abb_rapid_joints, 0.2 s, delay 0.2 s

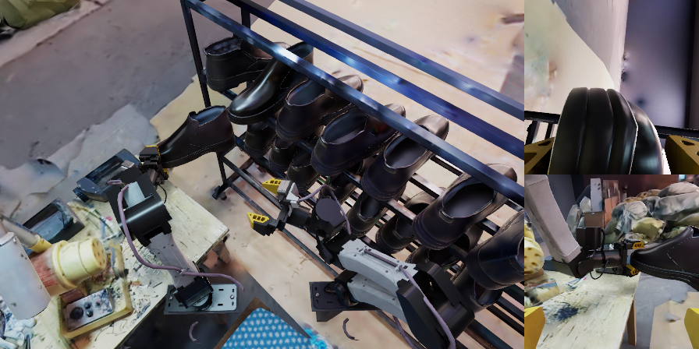R joints 35 56 12 48 -31 7, 201 39 229, 40 91 6, 91 -40 -8, 94. L joints 33 111 39 62 35 -87, 433 376 116, 99 -4 -15, 15 4 99, 63. Camera -159 30 934, 53 0 -85, -2 -100 -1
T_ROB_R: MoveAbsJ [35.5,56.2,12.2,47.7,-30.7,6.5], vmax, fine, tool0;
T_ROB_R: g_MoveTo 93.7;
T_ROB_L: MoveAbsJ [32.7,111.0,38.8,62.0,34.5,-87.4], vmax, fine, tool0;
T_ROB_L: g_MoveTo 62.6;

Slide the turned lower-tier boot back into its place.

T_ROB_R: MoveAbsJ [36.5,64.9,11.5,55.6,-27.6,10.6], vmax, fine, tool0;
T_ROB_R: g_MoveTo 94.0;
T_ROB_L: MoveAbsJ [40.2,105.2,50.5,34.6,59.0,-73.2], vmax, fine, tool0;
T_ROB_L: g_MoveTo 21.2;
